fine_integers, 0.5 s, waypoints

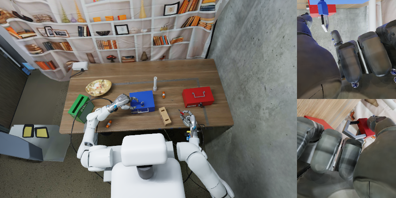R 360 -301 133, 70 65 -31, -64 76 14, 6, tips -49 -153 231, -49 -164 229, -27 -142 136, -6 -143 132, 16 -145 129. L 457 52 157, 1 -76 -65, 79 -39 48, 37, tips -50 146 227, -49 193 228, -21 153 127, 0 156 123, 20 157 118. Camera -143 -14 1345, 47 -3 -88, -8 -100 -1
35993,-30064,13346,-5689,18474,6074,552,-4884,-15308,23050,-4891,-16370,22928,-2666,-14191,13649,-569,-14345,13215,1582,-14524,12852,45736,5220,15696,20786,10229,-4566,3745,-5039,14554,22740,-4941,19301,22816,-2143,15310,12749,-41,15585,12312,2024,15728,11825

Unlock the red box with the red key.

35208,-39979,10074,-2160,20891,2929,0,-4881,-15309,23050,-4887,-16361,22923,-2664,-14187,13654,-569,-14346,13215,1582,-14525,12852,45198,7052,14368,25822,6454,-493,4000,-5032,14573,22736,-4930,19273,22812,-2143,15311,12748,-41,15584,12314,2024,15728,11824
